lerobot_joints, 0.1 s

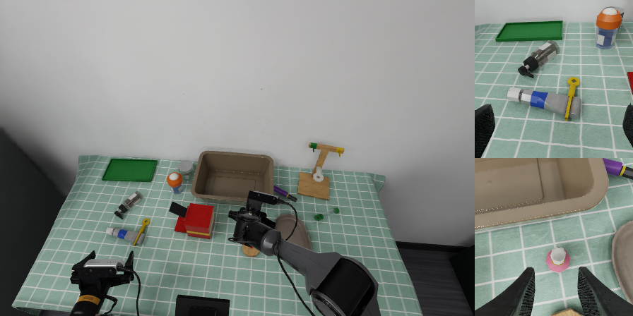R joints 49 101 -64 -46 46 90, 345 -85 109, 58 -11 -80, -19 -98 0, 35. L joints 4 0 1 1 25 1, 173 315 136, 92 11 -38, 9 -99 -7, 100. Camera -58 -51 872, 65 4 -76, 7 -100 1
{"right_j1.pos": 49.0, "right_j2.pos": 101.3, "right_j3.pos": -64.0, "right_j4.pos": -46.5, "right_j5.pos": 45.6, "right_j6.pos": 89.5, "right_grip.pos": 35, "left_j1.pos": 4.2, "left_j2.pos": 0.4, "left_j3.pos": 1.1, "left_j4.pos": 0.9, "left_j5.pos": 24.7, "left_j6.pos": 0.8, "left_grip.pos": 100}

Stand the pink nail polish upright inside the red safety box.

{"right_j1.pos": 47.6, "right_j2.pos": 103.2, "right_j3.pos": -63.7, "right_j4.pos": -48.1, "right_j5.pos": 43.3, "right_j6.pos": 90.5, "right_grip.pos": 34, "left_j1.pos": 4.2, "left_j2.pos": 0.4, "left_j3.pos": 1.1, "left_j4.pos": 0.9, "left_j5.pos": 24.7, "left_j6.pos": 0.8, "left_grip.pos": 100}
